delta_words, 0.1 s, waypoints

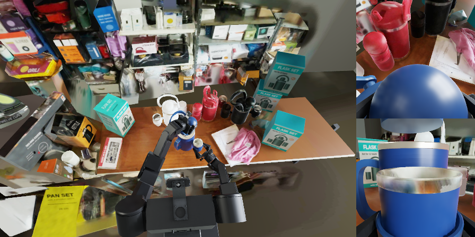R 106 1289 649, -66 -23 72, 74 1 68, 75. L 55 1091 718, 62 54 56, 67 0 -75, 80. Camera 1415, -2 82 57, 100 3 0

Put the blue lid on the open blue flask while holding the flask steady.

R near 1 tipaway 0 close 20 L right 3 down 14 away 4 tipaway 0 close 20
